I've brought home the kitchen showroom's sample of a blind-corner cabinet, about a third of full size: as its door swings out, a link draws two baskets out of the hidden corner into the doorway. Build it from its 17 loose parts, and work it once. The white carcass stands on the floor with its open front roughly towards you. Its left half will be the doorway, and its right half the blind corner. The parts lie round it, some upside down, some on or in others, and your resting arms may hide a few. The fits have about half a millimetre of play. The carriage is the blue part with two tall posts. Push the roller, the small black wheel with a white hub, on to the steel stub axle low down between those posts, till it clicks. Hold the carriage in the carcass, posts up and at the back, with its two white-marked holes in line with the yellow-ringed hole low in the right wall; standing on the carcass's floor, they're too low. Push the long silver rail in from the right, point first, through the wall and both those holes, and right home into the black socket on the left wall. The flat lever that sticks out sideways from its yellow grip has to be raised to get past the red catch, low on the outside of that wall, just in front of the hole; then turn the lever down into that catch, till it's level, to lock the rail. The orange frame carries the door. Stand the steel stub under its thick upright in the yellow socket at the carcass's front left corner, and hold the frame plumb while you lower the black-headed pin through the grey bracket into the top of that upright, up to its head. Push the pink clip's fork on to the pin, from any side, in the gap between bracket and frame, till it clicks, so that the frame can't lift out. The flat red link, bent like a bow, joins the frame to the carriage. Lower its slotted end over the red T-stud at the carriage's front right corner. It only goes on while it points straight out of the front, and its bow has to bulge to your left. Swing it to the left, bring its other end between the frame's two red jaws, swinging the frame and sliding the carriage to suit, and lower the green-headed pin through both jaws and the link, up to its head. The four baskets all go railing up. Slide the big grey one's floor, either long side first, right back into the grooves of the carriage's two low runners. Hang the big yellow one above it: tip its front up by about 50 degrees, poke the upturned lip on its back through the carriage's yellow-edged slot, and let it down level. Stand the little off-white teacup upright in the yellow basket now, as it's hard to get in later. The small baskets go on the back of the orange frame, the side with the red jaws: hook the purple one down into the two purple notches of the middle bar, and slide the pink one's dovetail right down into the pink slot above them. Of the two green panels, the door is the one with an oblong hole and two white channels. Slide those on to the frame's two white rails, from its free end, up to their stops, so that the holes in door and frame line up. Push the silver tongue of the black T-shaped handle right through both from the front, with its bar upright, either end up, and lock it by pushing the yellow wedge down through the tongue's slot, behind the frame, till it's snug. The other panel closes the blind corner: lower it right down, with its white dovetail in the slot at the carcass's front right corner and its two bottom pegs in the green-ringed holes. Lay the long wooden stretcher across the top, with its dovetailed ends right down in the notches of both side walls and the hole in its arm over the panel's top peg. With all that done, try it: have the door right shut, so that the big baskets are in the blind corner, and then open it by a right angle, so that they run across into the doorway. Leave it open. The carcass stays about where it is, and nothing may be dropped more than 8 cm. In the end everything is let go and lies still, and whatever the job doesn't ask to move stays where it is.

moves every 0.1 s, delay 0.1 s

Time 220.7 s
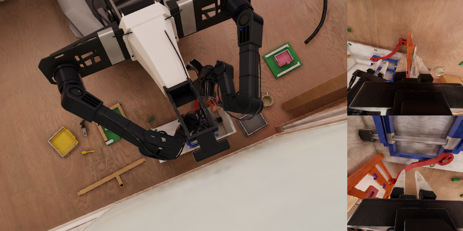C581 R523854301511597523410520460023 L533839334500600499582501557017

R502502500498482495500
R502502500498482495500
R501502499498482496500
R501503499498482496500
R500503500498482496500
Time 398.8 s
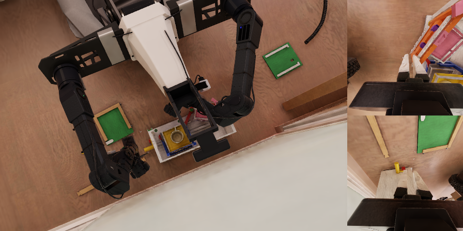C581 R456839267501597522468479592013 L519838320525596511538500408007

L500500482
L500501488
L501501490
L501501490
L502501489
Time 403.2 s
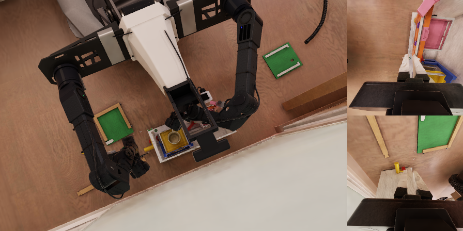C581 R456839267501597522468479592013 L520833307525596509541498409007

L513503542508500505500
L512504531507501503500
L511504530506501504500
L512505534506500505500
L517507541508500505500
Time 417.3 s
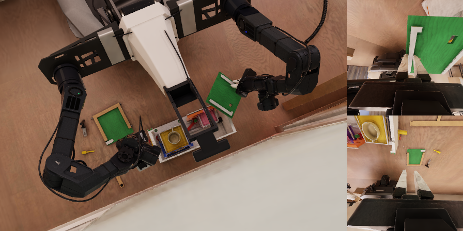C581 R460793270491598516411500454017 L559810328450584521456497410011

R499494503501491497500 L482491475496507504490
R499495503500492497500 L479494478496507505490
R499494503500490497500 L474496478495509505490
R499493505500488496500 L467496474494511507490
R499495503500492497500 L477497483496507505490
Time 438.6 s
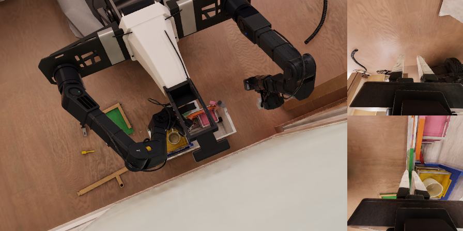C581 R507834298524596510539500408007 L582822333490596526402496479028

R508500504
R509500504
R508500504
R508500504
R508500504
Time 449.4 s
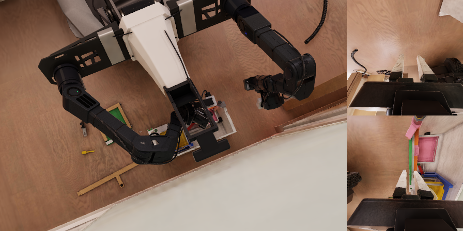C581 R520826304522596516530509405017 L582822333490596526402496479028

R472496489505510505500
R472496491505508505500
R470498491505509507500
R466498494506512508500
R474498496504507506500
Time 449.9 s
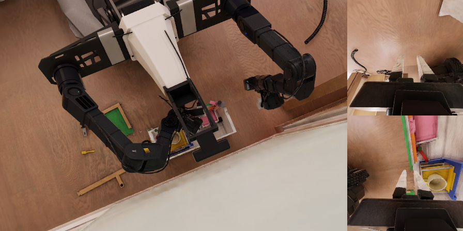C581 R508825300516596520512519403017 L582822333490596526402496479028

R473499496503507507500
R469499497505511508500
R474500498504508506500
R472500497503508506500
R468500498505511508500
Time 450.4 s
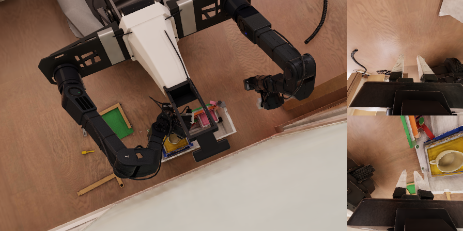C581 R495825298508596525494525403017 L582822333490596526402496479028

R472501497504508507500
R472502496503508506505
R468502496504511506505
R470502496503509506500
R470504494503509506500
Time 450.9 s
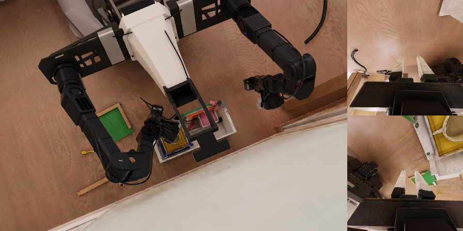C581 R480826297502595531475530408021 L582822333490596526402496479028

R468506493503511506500
R468507492502510507500
R468507493502510506500
R467507493503512505500
R466507493502511506500
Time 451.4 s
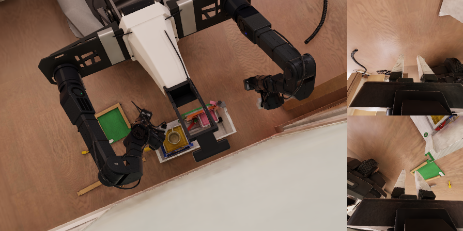C581 R466829294499593536456532416021 L582822333490596526402496479028

R465508493502510506500
R465509494502511506500
R464510494501511507500
R465510496501511507500
R463512498502511507500
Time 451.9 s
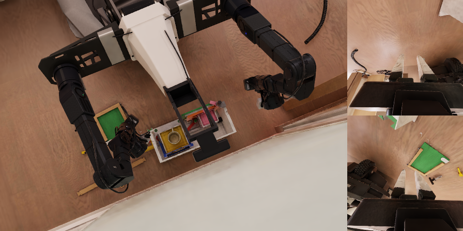C581 R450833290497592538438528427021 L582822333490596526402496479029

R464512499502511507500
R463512500502511507505
R462513501501511506505
R462513501501511506500
R462513503501511507500
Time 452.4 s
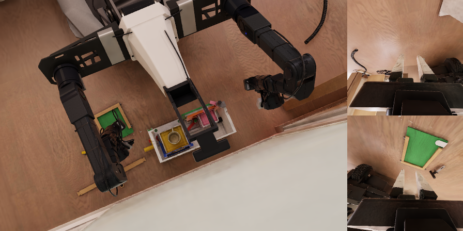C581 R434838288497592540422523441025 L582822333490596526402496479029

R462513503501511507500
R463512504501511506500
R462513505501512506500
R462513506500512507500
R463513506500511507500
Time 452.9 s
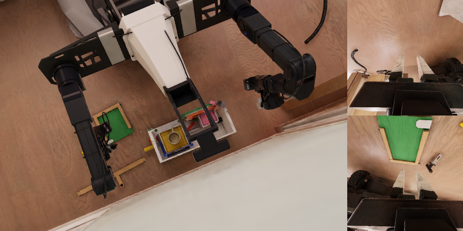C581 R417844288496592539411514457025 L582822333490596526402496479029

R464515507500511506500
R463516507499512506500
R465516506499511505500
R477511507500507503500
R483511506500505503500
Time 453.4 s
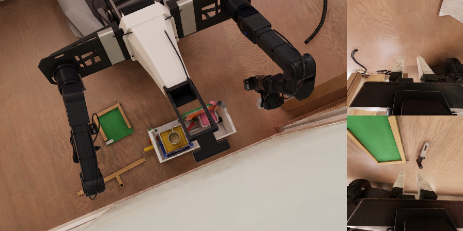C581 R401850289494592538404505474025 L582822333490596526402496479029

R485513505500505502500
R486513505500505501500
R487511505500504502500
R490509505500503501500
R492507504500503501500
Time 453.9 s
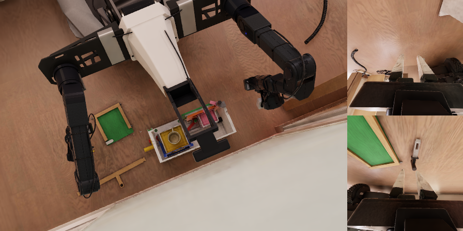C581 R395855291494592538402501481025 L582822333490596526402496479029

R492506503
R494506503499502500500
R494506503
R494506504500502501500
R495504503
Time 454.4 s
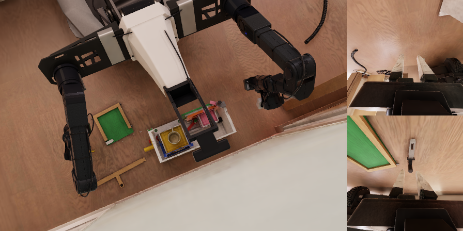C581 R392857291494593537401500484025 L582822333490596526402496479029

R498503502
R499501502
hold
R500501502
R500501502
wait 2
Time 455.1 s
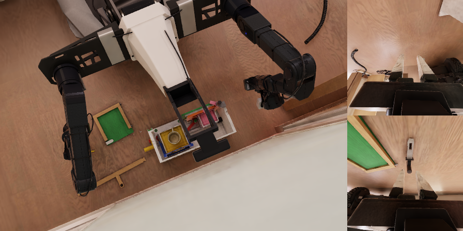C581 R391858292494593537401500485025 L582822333490596526402496479029

hold
R500508504
R499515506
R498516508
R500514508500499499500
R500511507
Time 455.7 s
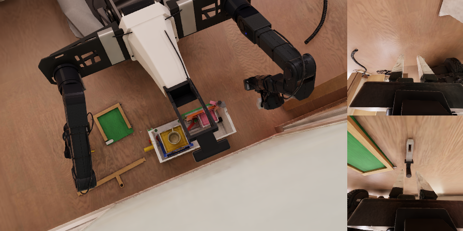C581 R390863293494593536401500485025 L582822333490596526402496479029

R500508505
R500507504
R500507503
R500507504
R500507504
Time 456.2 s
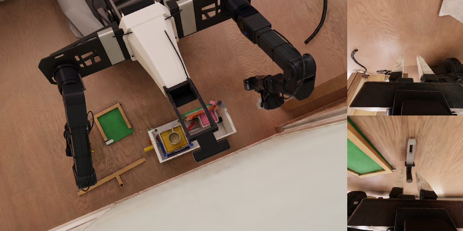C581 R390867295494593536401500485025 L582822333490596526402496479029

R500506503
R501504501
R501502500
R501501500500500500474
R500500500500500500474
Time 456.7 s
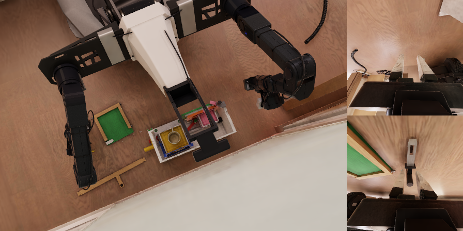C581 R390868296494593536401500485020 L582822333490596526402496479029

R500500500500500500486
R501500500500500500487
R501500500500500500487
R501500500500500500487
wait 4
R502484500
R503468500
R520458501501498500490
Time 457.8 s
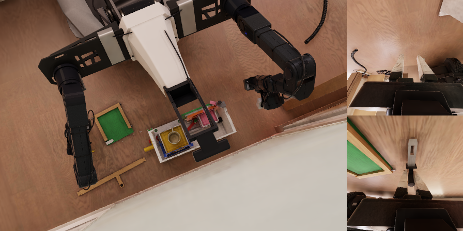C581 R391864297495593537401501484013 L582822333490596526402496479029

R535457500501497501490
R543467501501496499490
R540476501500496499490
R535481502500497500490
R525486502
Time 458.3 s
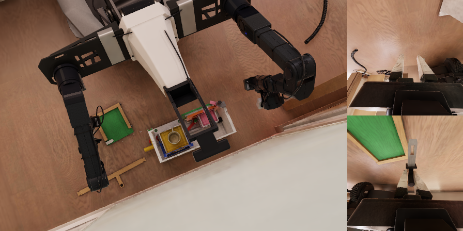C581 R407849299492592538402499480013 L582822333490596526402496479029

R526489502500497499490
R529488504
R537486508500497499490
R526490505500497499490
R526491505500497498490
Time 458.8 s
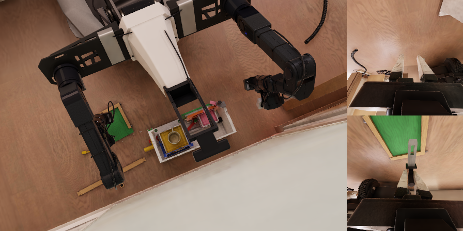C581 R420845301491592538403500477013 L582822333490596526402496479029

R528490506499498500490
R537487510499497498490
R527491506499497498490
R526491507498497498490
R528490508497498500490
